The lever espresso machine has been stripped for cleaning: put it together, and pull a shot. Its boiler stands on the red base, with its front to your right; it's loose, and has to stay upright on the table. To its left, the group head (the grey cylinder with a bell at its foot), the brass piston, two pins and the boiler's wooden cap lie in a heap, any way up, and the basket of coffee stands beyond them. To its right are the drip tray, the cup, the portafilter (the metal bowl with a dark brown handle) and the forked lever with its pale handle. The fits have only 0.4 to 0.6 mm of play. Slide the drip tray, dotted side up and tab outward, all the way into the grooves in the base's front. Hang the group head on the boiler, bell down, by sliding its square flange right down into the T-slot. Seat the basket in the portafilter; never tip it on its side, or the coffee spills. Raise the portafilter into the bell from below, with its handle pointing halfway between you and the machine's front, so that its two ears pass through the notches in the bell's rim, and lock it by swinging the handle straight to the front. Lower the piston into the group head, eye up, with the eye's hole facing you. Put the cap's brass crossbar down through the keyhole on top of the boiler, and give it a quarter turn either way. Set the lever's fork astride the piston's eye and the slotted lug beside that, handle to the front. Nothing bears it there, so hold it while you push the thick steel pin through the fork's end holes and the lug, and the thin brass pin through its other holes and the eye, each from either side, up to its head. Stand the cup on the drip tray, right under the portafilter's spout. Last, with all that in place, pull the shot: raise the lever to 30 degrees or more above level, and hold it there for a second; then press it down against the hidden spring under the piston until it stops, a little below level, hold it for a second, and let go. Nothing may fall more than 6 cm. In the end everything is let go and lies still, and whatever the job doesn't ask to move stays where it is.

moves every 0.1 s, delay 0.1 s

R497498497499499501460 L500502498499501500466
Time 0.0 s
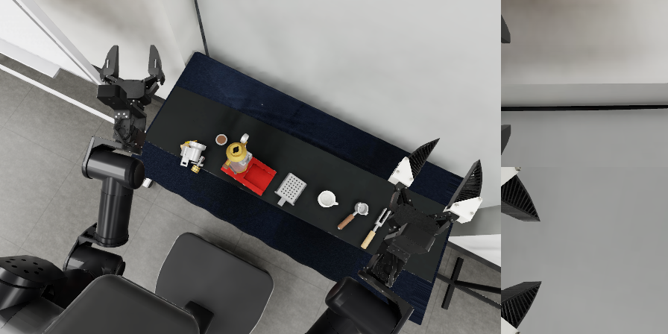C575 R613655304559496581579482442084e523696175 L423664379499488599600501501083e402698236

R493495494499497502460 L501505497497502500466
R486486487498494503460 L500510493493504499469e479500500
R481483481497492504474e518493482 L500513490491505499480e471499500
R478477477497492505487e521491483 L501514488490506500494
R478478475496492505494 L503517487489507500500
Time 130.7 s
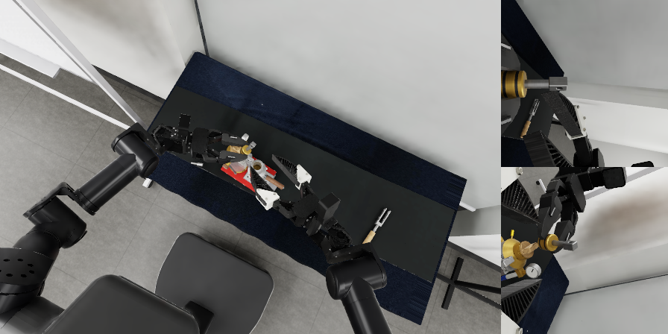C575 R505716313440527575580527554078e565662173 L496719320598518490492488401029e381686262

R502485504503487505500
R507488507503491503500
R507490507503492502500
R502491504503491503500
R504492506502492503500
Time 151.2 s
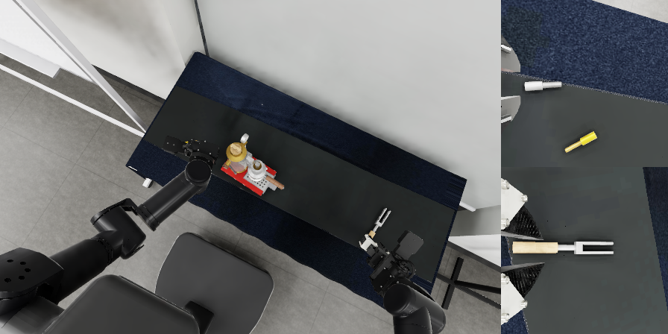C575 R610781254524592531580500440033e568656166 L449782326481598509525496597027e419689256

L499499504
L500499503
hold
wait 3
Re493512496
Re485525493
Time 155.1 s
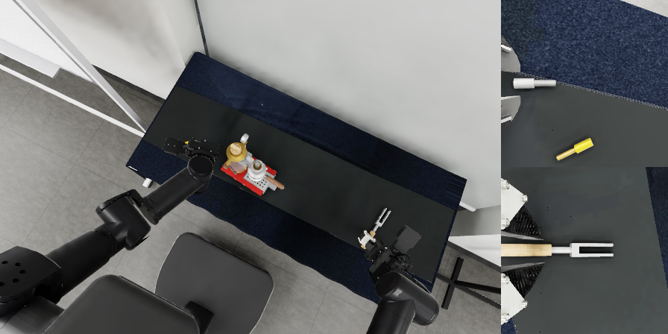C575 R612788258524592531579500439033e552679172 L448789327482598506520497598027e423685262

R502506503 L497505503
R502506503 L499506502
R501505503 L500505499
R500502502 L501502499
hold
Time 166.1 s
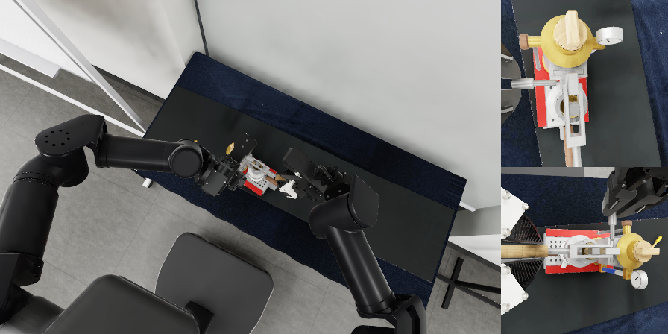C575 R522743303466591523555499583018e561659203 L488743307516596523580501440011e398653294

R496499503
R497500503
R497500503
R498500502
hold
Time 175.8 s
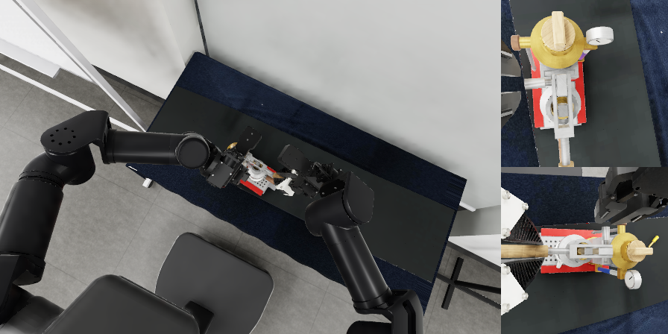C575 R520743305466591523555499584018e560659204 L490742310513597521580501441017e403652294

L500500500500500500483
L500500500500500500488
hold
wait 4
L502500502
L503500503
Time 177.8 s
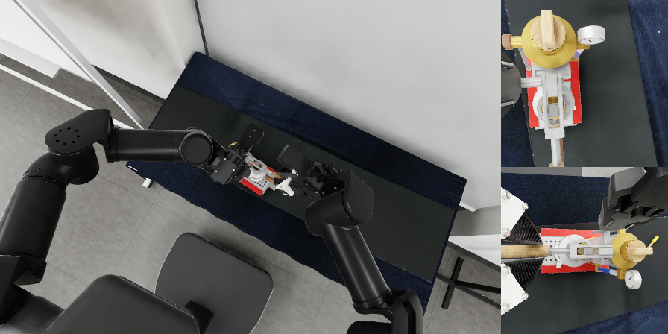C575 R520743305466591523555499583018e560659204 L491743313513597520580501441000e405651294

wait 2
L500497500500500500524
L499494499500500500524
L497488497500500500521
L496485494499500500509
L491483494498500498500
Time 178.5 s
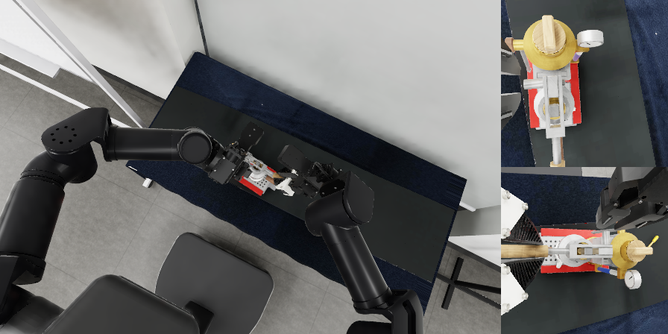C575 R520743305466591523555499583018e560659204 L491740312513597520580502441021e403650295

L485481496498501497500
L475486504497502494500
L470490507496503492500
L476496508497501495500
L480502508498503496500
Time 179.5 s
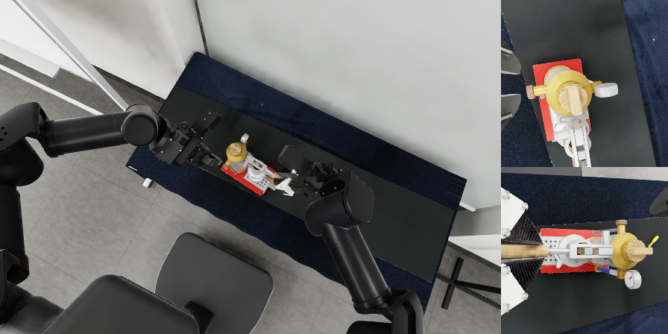C575 R520743305466591523555499583018e560659204 L468737320532594513571485431022e376646292

L479515508501505500500
L479517506501505502500
L478521508502509501500
L470526513504510502500
L478519507502506502500
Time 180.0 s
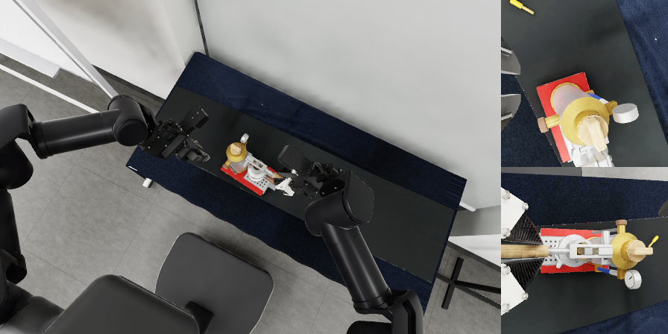C575 R520743305466591523555499583018e560659204 L459744326534593512561488422022e372645291

L481520506502506503500
L479523511503509503500
L474527513504510503500
L482519507502506502500
L482521507502505504500
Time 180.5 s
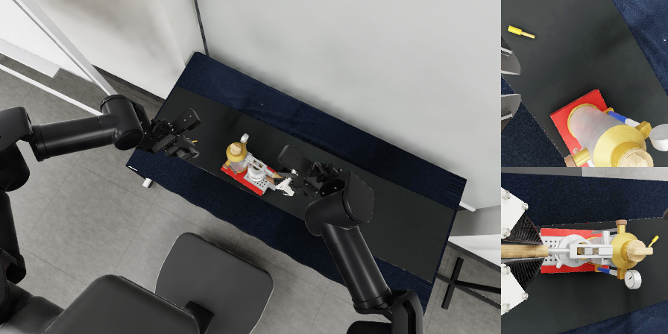C575 R520743305466591523555499583018e560659204 L448754332532594513549496413022e370646290

L481525513504507505500
L478530514504509506500e506513498
L484522508502506504500e504511497
L487521509503504504500
L486524514504506506500
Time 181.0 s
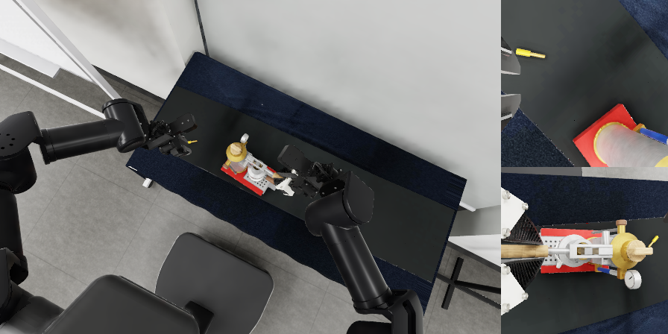C575 R520743305466591523555499583018e560659204 L439765338527595515538504408022e372650289

L483528512504507507500
L486521509503505505500
L488517506502503504500
L490515506502503504500
L492515504501503504500
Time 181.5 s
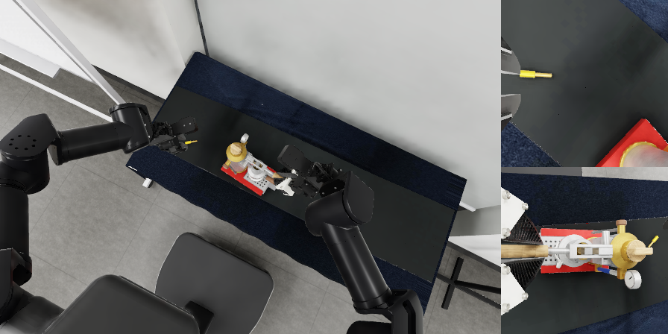C575 R520743305466591523555499583018e560659204 L434774346520596520528514405022e379654290

L493513503501502503500
L494510503501502502500
L493509501501502502500
L495508501
L495508500500501502500
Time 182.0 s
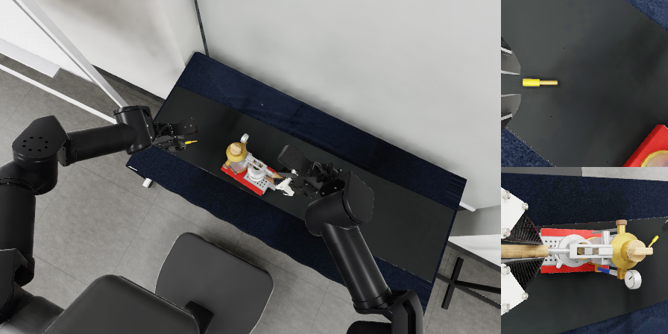C575 R520743305466591523555499583018e560659204 L431779348517596522523518404022e382656290

L495508501501501502500
L496507500501501502500
L497505498
L498503498
L498503498
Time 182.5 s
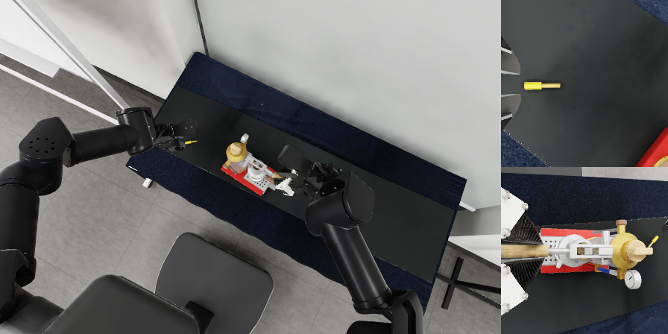C575 R520743305466591523555499583018e560659204 L430780349515596523521520404022e384657290

L498503497
L499503497
L499502497
L500502498
L500501498
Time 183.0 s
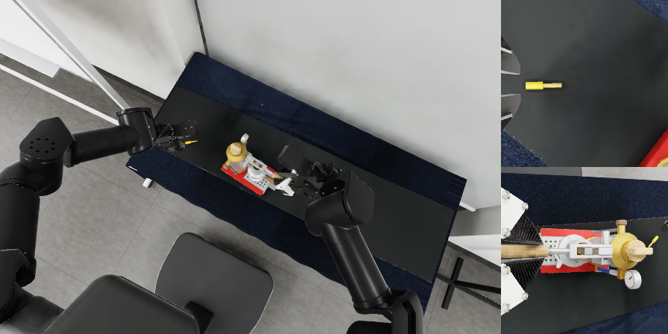C575 R520743305466591523555499583018e560659204 L430781349515596523521520404022e384657290

hold
hold
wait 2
L499506502
L500512503
L502515503
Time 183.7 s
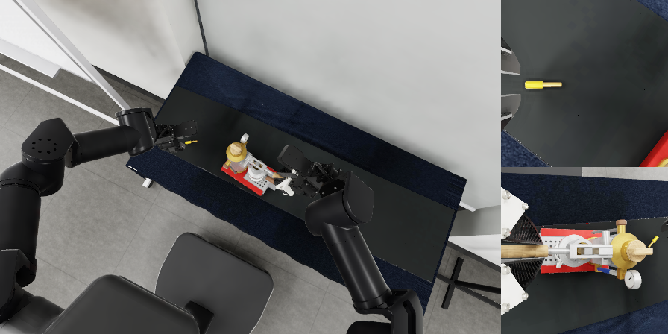C575 R520743305466591523555499583018e560659204 L430782349515596523521520404022e385658289

L502514503
L501511503
L500509503
L501508503
L501506502
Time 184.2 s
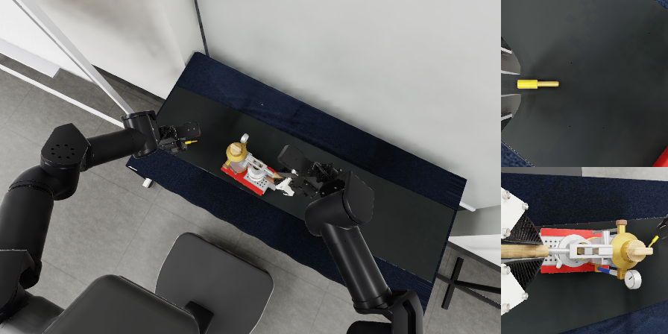C575 R520743305466591523555499583018e560659204 L430788351515596523521520404022e391663288

L501506502
L501507502
L502506501
L501503501
hold
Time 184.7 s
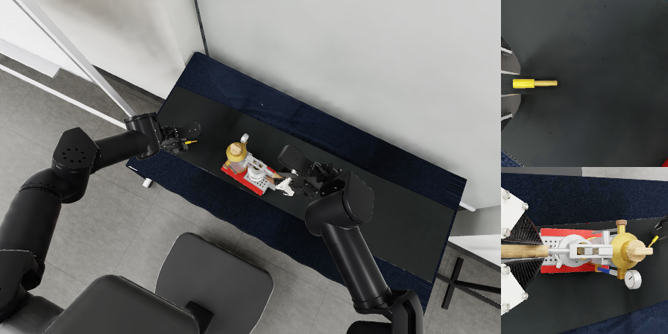C575 R520743305466591523555499583018e560659204 L430791351514596523521520404022e394666286

hold
L502499500
L502499500
hold
hold
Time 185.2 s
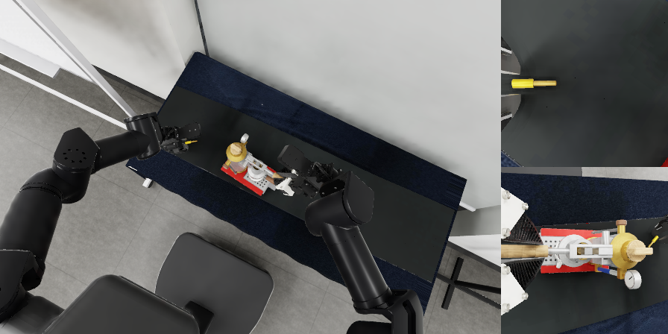C575 R520743305466591523555499583018e560659204 L431791351515596523521520404022e395666286

hold
L500500500499500500477
L500500500499500500477
L500499501500500500484
L501500501500500500491
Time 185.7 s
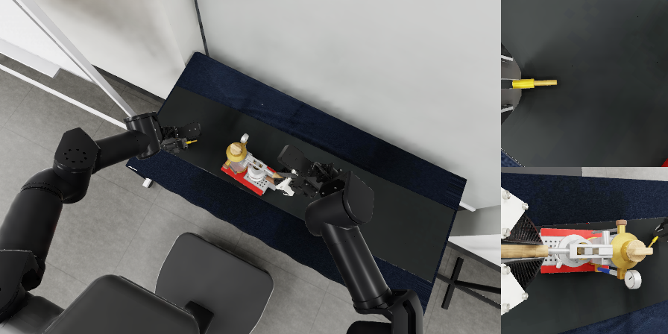C575 R520743305466591523555499583018e560659204 L430792351515596522521519404009e395666286

L500500500500500500491
L500500500500500500491
L500495500
L499491500
L500482501
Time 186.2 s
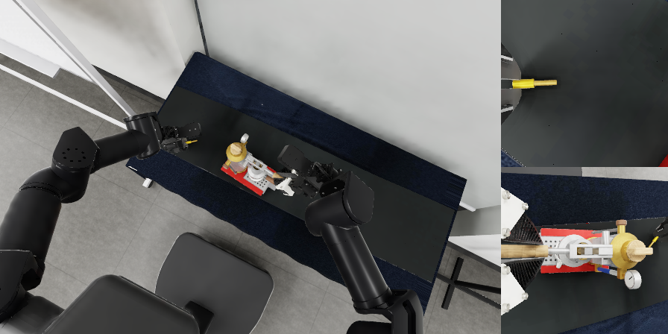C575 R520743305466591523555499583018e560659204 L431791351515596522521519404009e394665287

L501476499
L502478500
L503485500
L502493499
L500498499
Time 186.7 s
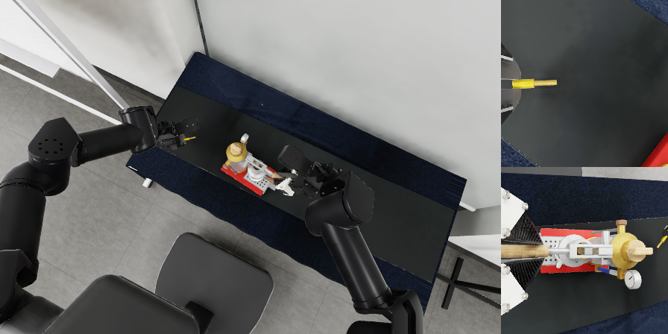C575 R520743305466591523555499583018e560659204 L431782351515596522521519404009e387659290

hold
hold
hold
R501501500 L501498495
L502495491499498499491
L508489482498496498491
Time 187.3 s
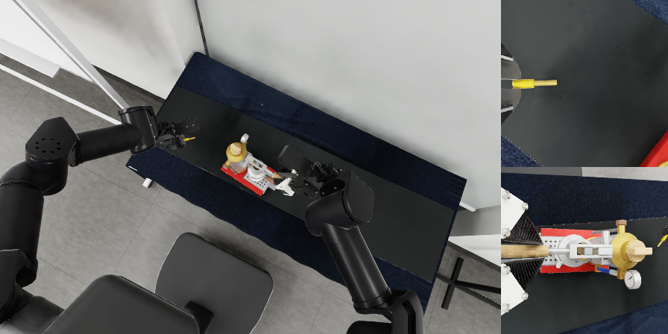C575 R520743305466591523555499584018e560659204 L430781350515596522522519404009e385658290

L511484476498495498491
L516480470498495497491
R501501499500500501490 L516480469498495497491
L515480469498495497491
L515480470498495496491
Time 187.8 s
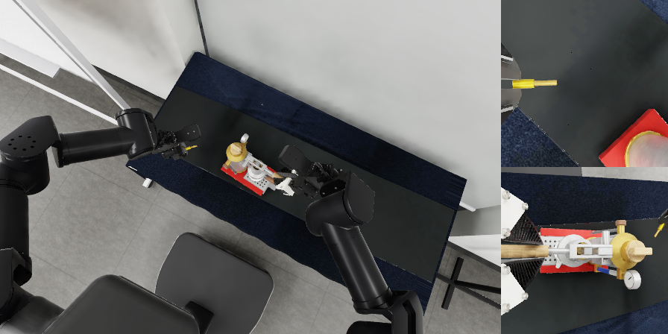C575 R520743305465591523555499584018e560659204 L435773337515597521532515407009e377654289

L514481469497494496491
L513482468497494497491
L511488479498497498491
L513488480498497498491
L514485477498494498491
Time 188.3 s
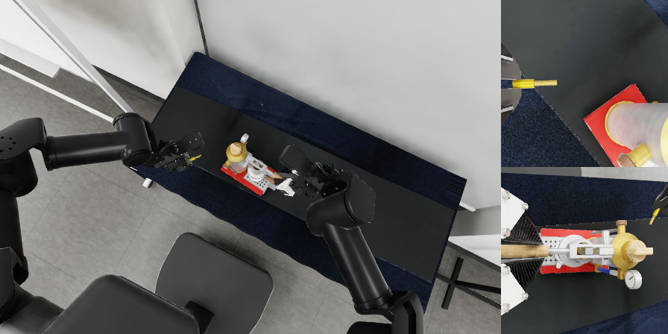C575 R520743305465591523555500584018e560659204 L441765325518596519540511409009e372652288

L519482470497493497491e494507494
L512489481498496498491e496507495
L515490482497495497491
L518487480497493497491
L525483475497493496491
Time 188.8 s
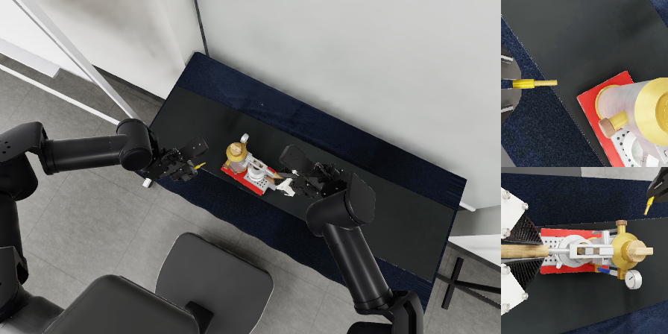C575 R520743305465591523555500584018e560659204 L448758314519597518551506414009e370654286

L518489483498495497491
L520490485498495497491
L524488483497492497491
L532485478496492496491
L519491487498495497491
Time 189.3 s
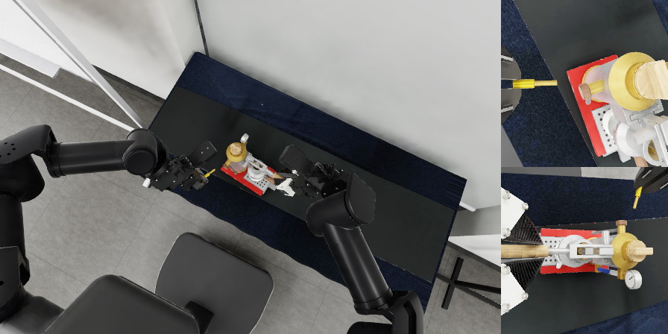C575 R520743305465591523555500584018e560659204 L459752306522596516562499421009e372656286

L521492490498495497491
L527491490497492497491
L535489487497491496491
L534491491497491496491e520516497
L536493494496491496491e523517496
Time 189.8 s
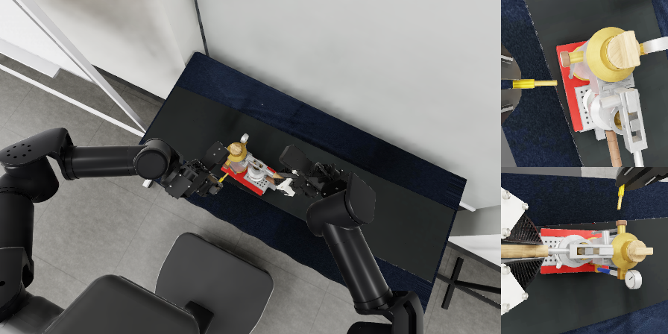C575 R520743305465591523555500584018e560659204 L472747300525596516571493430009e379660286

L535494496496491497491
L521496499498495498491
L517497500499496498491
L518498503499496499491
L521497501498496498491
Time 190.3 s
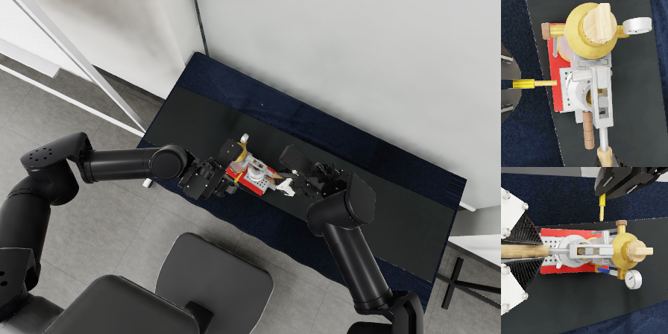C575 R520743305465591523555500584018e560659204 L484744300527595515577488438009e386665286

L516497503499496498491
L510498503
L508498502
L508499504499498500491
L508498504
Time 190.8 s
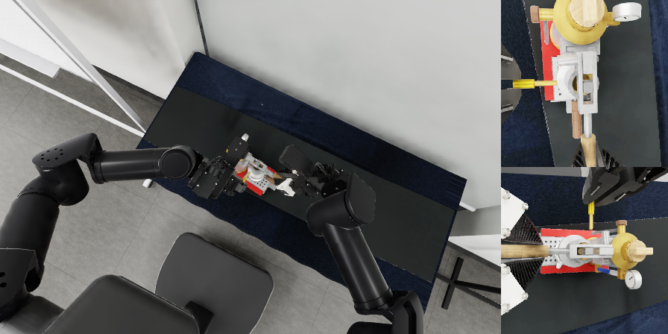C575 R520743305465591523555500584018e560659204 L491744300528595514580485441009e392666286

L508498504
L507498504500499499491
L506499504
L505499505
L503499504
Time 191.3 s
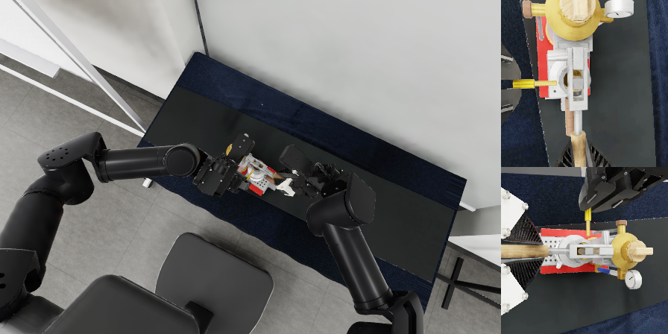C575 R520743305465591523555500584018e560659204 L494743302529595514581484443009e395666286

L502499502
hold
hold
L502499502
L503499503
L504499504
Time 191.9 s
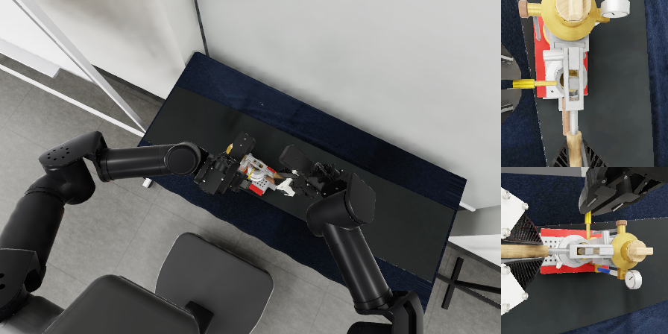C575 R520743305465591523555500584018e560659204 L495743303529595514581484443009e396666286

L504499503500499500491
L503499503
L502499502
L502499502
L502499501
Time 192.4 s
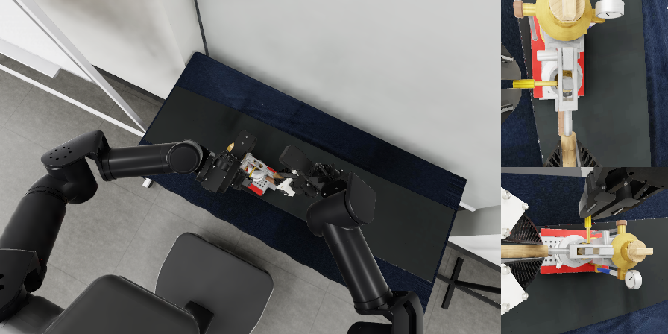C575 R520743305465591523555500584018e560659204 L496743304528595515581484444009e397666287

L501500501
L500501501
L500499502
L500498502
L501498501
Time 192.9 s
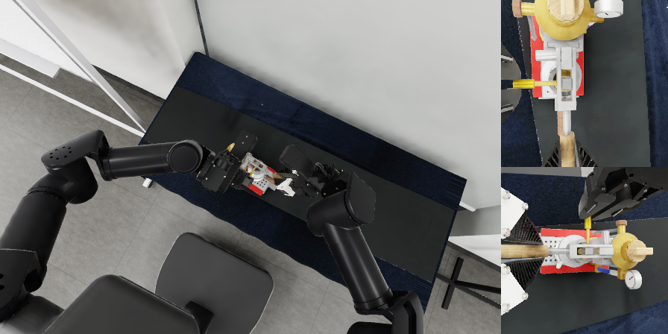C575 R520743305465591523555500584018e560659204 L496743304528595514581484444009e397666287

L502498501
L503499500
L503500500
L502501501
L501502502
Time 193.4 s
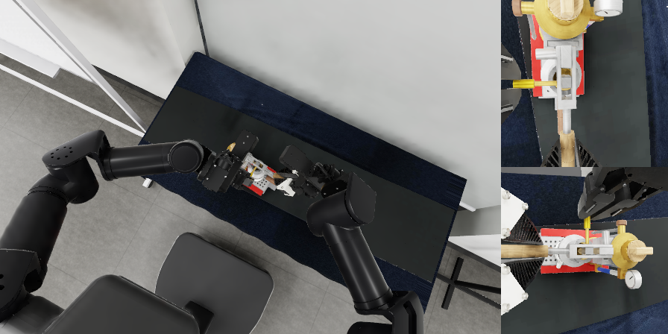C575 R520743305465591523555500584018e560659204 L496743304528595514581484444009e398666287

L501500502
L501499502
L501499502
L501499502
L502499503
L502499503
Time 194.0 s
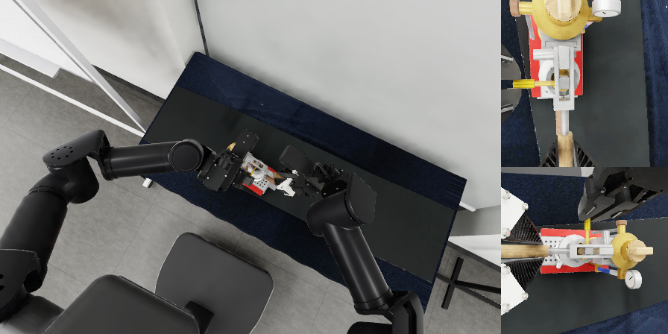C575 R520743305465591523555500584018e560659204 L496743305528595514581484444009e398666287

L502499503
L502499504
L503499505
L504499506
L504499506
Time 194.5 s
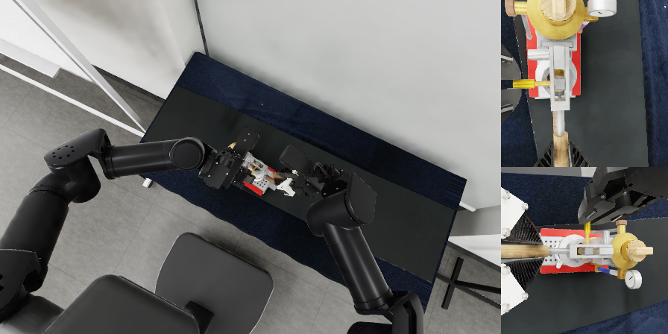C575 R520743305465591523555500584018e560659204 L497743306528595514581484444009e399665287

L504499505
L503499505
L503499505
L504499505
L504499506
